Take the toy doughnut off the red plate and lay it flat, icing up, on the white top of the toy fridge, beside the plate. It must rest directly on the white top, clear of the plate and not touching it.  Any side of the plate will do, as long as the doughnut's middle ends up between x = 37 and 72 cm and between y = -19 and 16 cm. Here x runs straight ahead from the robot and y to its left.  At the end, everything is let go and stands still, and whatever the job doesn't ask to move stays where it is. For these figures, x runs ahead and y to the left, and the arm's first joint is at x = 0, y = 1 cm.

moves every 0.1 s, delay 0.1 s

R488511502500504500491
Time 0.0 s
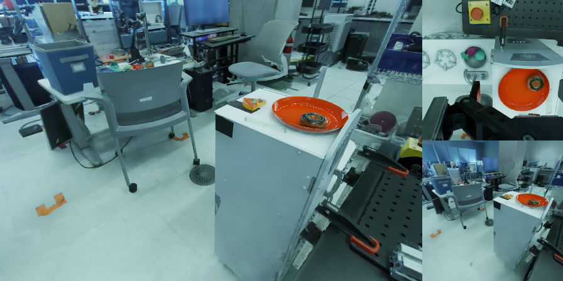C534 R607486352500600507433505426089e666425242

R475523503499508500491
R457540506499515501494
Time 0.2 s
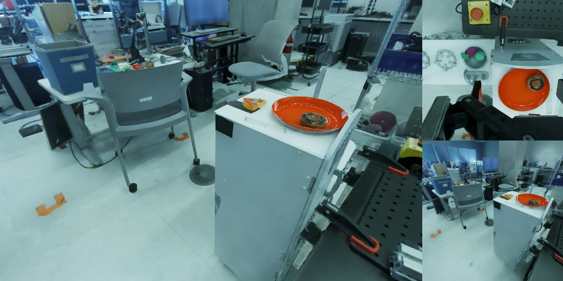C534 R606488352500600507431505428079e665424243

R442554508498519501500
R436564509497522501500
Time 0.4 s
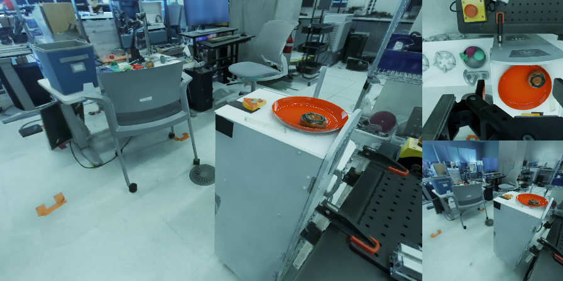C534 R599494353500600507425504434080e662422246

R434569510497524500500
R437572510496524501500
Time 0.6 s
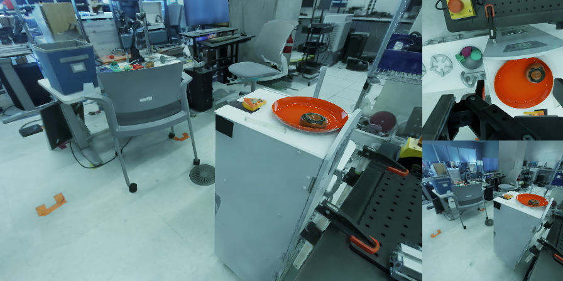C534 R590504354500600506418504442080e656419252

R439573510496525501500
R444575509497525501500
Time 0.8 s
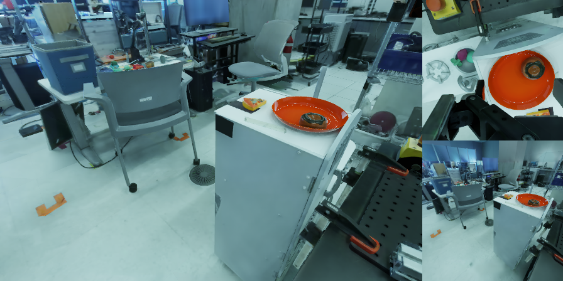C534 R581515355501600504412503452080e649416259

R447577509497525501500
R456572507497522501500
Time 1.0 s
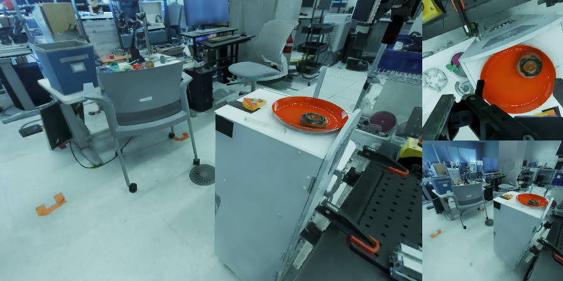C534 R574526356501600503407502463080e642415267

R463566506497520501500
R472552506497516501500
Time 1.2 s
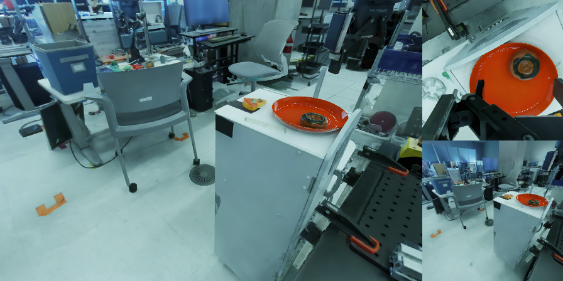C534 R569537356501600502404502472080e635415275

R477540506498514502500
R483522505499509502500
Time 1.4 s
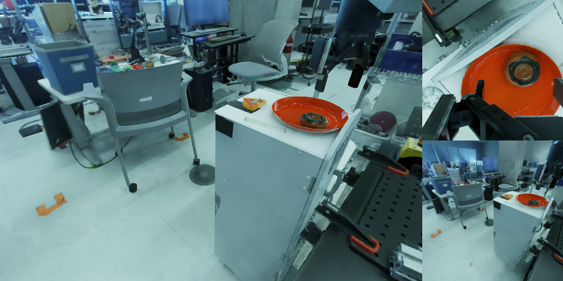C534 R566545357501600501402502479080e631416280

R488509504499506502500
R490500502500504501500
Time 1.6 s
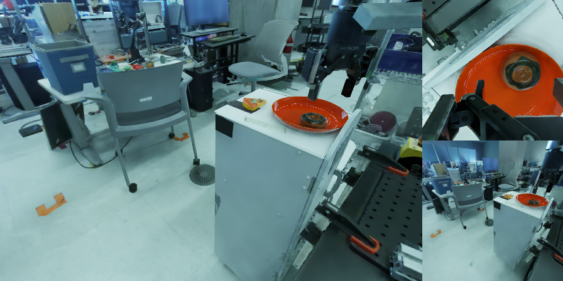C534 R565548357501600500402501481080e629416283

R492497502500503501500
R493497501
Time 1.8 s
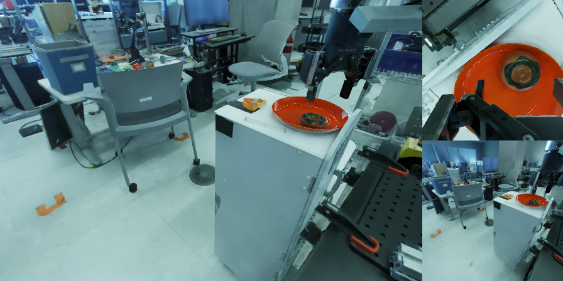C534 R565548358501600500402501482080e628416283

R494497501
R495498500
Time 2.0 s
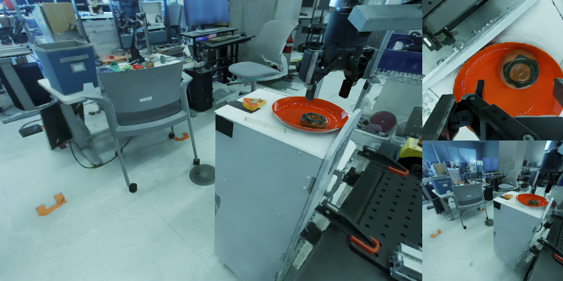C534 R564547358501600501401501483080e628416283

R496499500
R498500499
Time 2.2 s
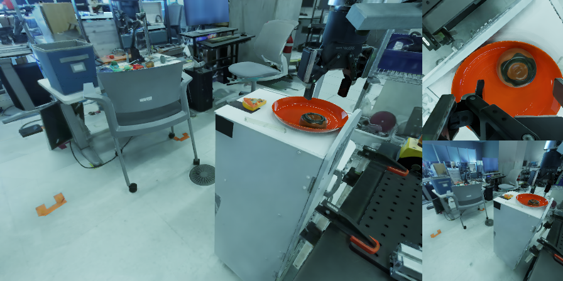C534 R563547358500600501401500484080e628416283

hold
hold
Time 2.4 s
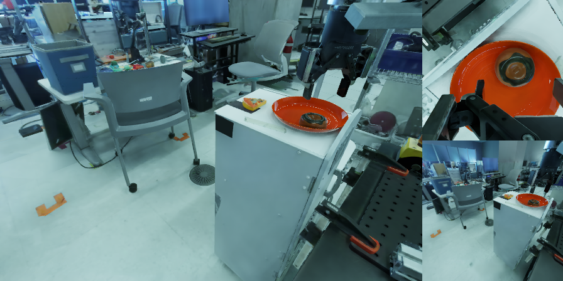C534 R563547358500600501401500484080e628416283

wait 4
R499510499500506500500
R497521498500512500500
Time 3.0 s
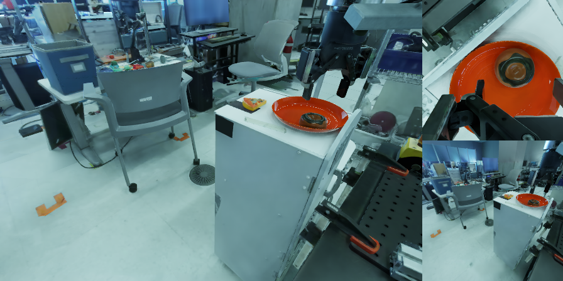C534 R563548358500600500401500485080e628417284

R497530498500514500500
R497536500500514501500
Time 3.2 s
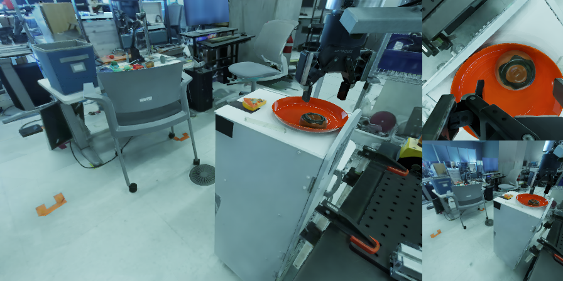C534 R563551357501600499400501493080e626417286

R499534501501510501500
R500530502501506501500
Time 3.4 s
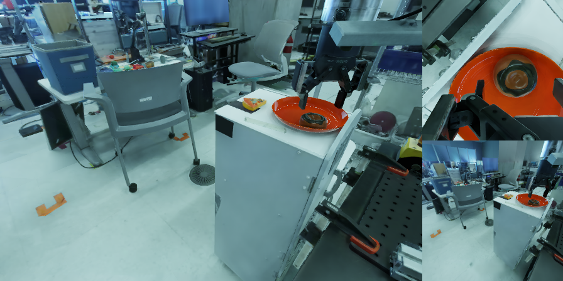C534 R562556357501600499400501499080e624418289

R501523502502502501500
R501517502
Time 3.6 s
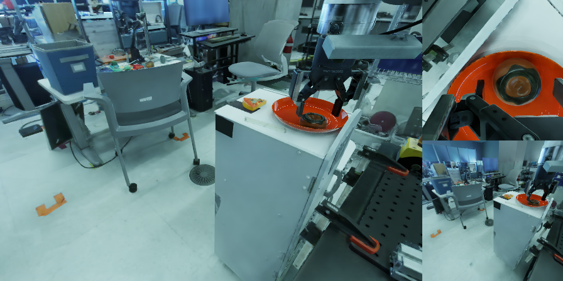C534 R562560357501600498400501501080e622419291

R502512502
R502510502
